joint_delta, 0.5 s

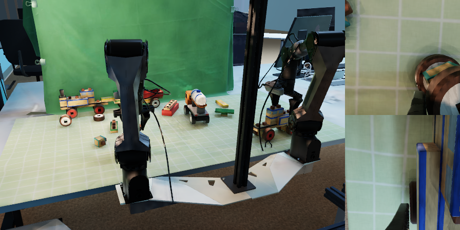R joints -20 69 -43 2 68 -117, 174 -354 111, 0 -1 -100, 99 11 0, 84. L joints -16 75 -43 6 47 -21, 253 245 86, 26 0 -96, 3 -100 0, 51. Camera -689 424 499, 88 -31 -36, -33 -94 0

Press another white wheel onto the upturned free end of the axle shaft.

R500500500500500500499 L506503504500494499488
